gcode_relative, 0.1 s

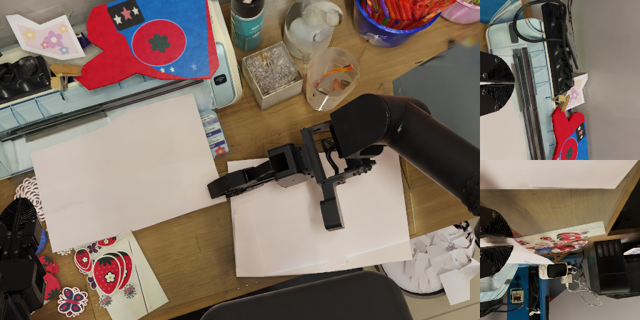R 297 17 63, 2 97 -26, 11 26 96, 9. L 332 291 253, 82 -17 -55, -21 -98 0, 0. Camera 150 23 1172, 16 -5 -98, -31 -95 0

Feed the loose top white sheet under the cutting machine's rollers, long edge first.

T1 G91 G1 X2.9 Y-0.2 Z0.0 A0.0 B-0.5 C0.3 S0.0
